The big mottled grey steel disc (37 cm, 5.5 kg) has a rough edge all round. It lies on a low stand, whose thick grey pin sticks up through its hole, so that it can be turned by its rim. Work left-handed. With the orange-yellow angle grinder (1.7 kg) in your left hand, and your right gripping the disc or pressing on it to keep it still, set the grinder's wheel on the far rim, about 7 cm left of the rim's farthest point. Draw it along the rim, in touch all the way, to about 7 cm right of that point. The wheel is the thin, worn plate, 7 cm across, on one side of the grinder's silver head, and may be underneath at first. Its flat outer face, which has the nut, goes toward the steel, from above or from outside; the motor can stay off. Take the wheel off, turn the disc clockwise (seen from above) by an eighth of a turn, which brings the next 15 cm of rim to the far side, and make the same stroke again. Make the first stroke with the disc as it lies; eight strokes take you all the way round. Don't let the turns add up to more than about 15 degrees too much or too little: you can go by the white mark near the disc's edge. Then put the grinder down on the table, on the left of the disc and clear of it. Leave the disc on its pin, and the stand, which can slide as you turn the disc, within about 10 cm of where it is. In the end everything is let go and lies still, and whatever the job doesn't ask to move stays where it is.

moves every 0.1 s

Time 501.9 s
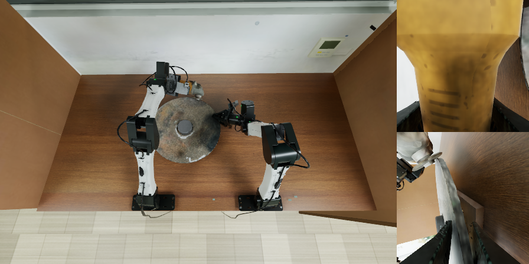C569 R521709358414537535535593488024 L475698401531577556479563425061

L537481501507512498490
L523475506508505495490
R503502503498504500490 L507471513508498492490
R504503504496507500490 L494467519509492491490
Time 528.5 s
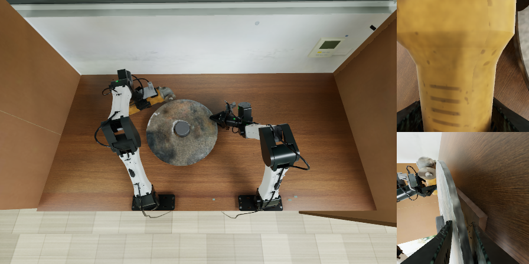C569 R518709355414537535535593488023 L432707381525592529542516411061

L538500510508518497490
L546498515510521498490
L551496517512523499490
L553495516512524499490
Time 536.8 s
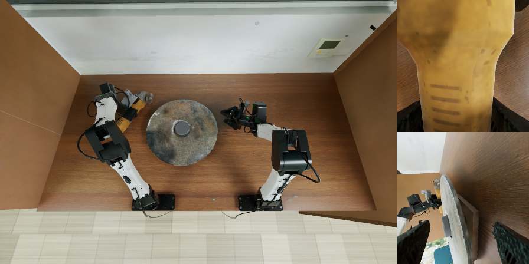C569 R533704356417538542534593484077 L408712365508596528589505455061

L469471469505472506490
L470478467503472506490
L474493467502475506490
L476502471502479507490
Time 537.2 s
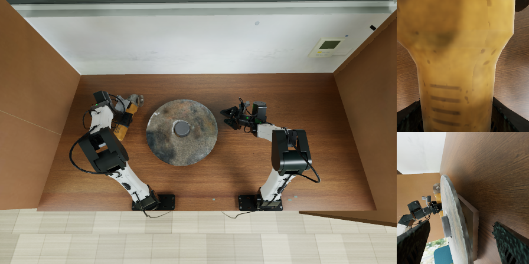C569 R533704356417538542534593484077 L402713355501595531597506477061

L480503478502484507490
L483503484501489507490
L484499492502492507490
L483495497503494508490
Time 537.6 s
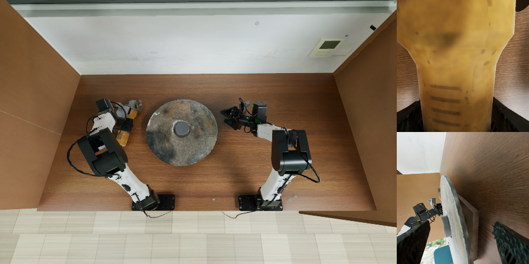C569 R533704356417538542534593484077 L402719351499595531599506485061

L484497496502495508490
L485498495501495507490
L485501494500495507490
L485504494499495506490
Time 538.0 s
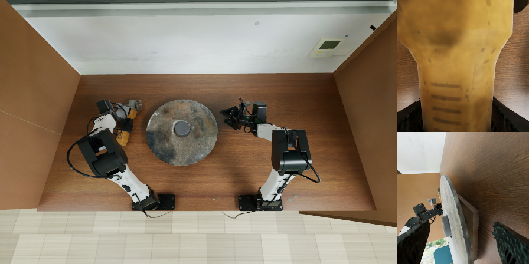C569 R533704356417538542534593484077 L402719351498594534599508486061

L485507494498495506490
L485510493498495506490
L485512493498495506490
L485512493497495506490
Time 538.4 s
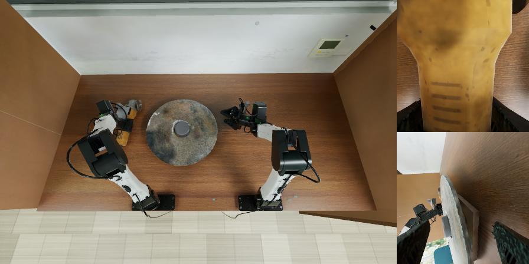C569 R533704356417538542534593484077 L402719352497594535599508486060

L485512492497495505490
L485512492496495505490
L485512492496495506490
L485512492496495506490
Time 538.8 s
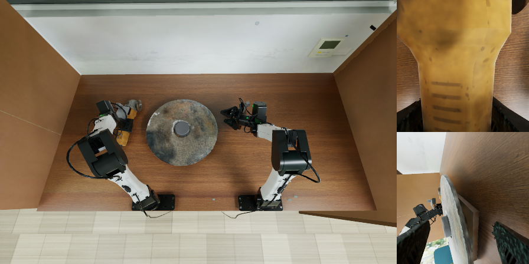C569 R533704356417538542534593484077 L401719352497593536599508486060

L485512492496495506490
L485512492496495505490
L486512491495495505490
L486512491495495505490
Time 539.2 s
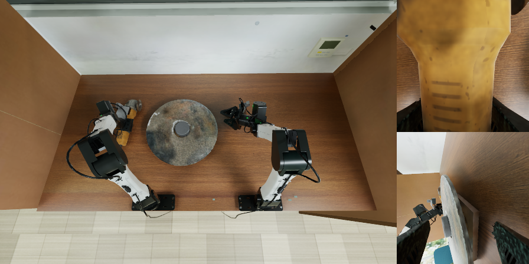C569 R533704356417538542534593484077 L401719352497593536599509486060

L486512491495495505490
L486512491495495505490
L487512491495496505490
L488511491495496505490
L488512491495496504490
L488511491495496504490
L488511491495496505490
L488511491495496505490
L488512491495496504490
L488511491495496504490
L488511491495496505490
L488511491495496505490
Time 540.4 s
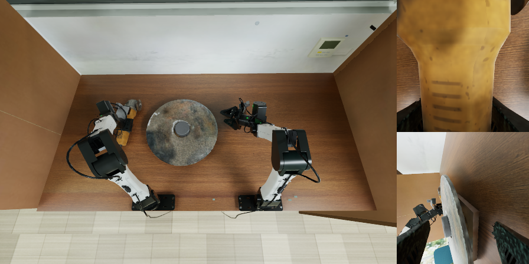C569 R533704356417538542534593484077 L401719352497593537599509487060

L494508494497498502522
L501504497499500500522
L500505497498500500519
L506515486492500498500
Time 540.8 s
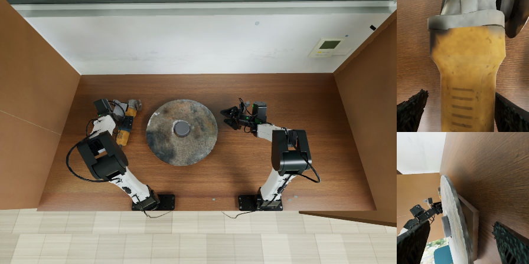C569 R533704356417538542534593484077 L400714356494589545598512488081

L505514481490500498500
L505508477489500498500
L506493473489500498500
L505484471489500499500
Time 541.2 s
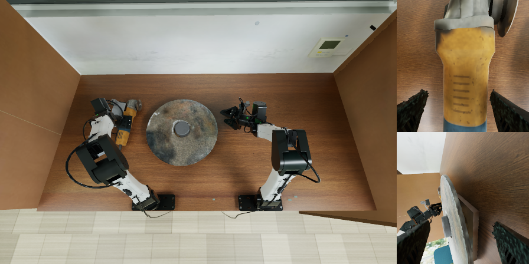C569 R533704356417538542534593484077 L401708353495590544599511488081

L505477473490500499500
L504476474490501499500
L504484476490501499500
L504493478490501499500
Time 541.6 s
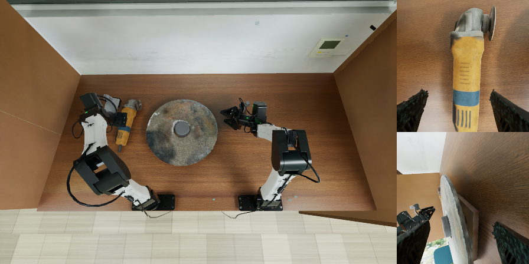C569 R533704356417538542534593484077 L401691349494589545599512490081

L504509481489501499500
L503520484488501498500
L503526485487501498500
L503528485487501498500
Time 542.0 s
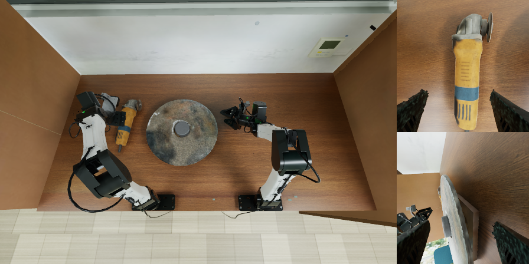C569 R533704356417538542534593484077 L401688348493588546599513490081

L503528486487501498500
L503528486487501498500
L501526489489501499500
L499523492491501499500
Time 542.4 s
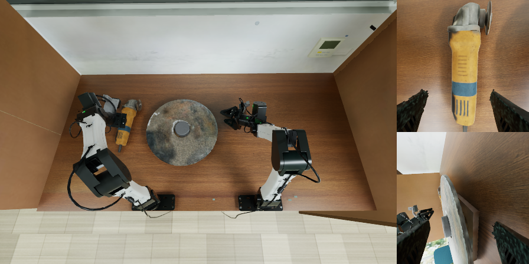C569 R533704356417538542534593484077 L402691346495591541599511489081

L500518494493501499500
L500510496496500500500
L500503499
hold
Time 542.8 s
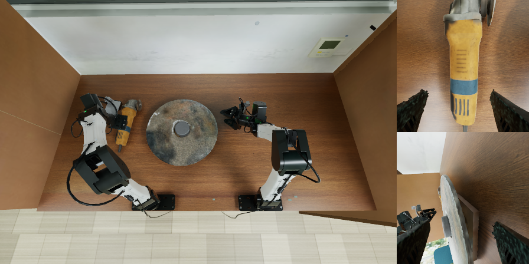C569 R533704356417538542534593484077 L401694345495593536599510488081

L502501500
L502501500
L502501500
L502501500
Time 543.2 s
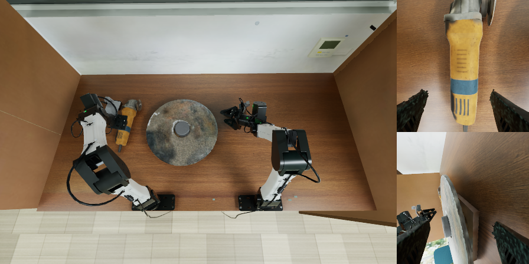C569 R533704356417538542534593484077 L401694345495593536599510488081

L502501500
hold
hold
hold
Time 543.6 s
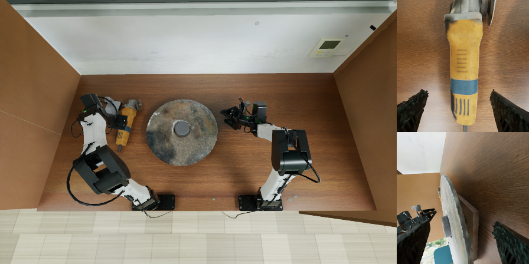C569 R533704356417538542534593484077 L401694345495593536599510488081

hold
hold
hold
hold
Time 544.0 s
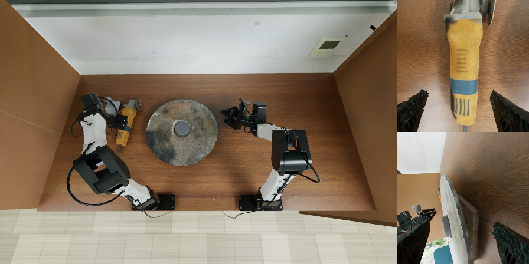C569 R533704356417538542534593484077 L401694345495593536599510488081

done
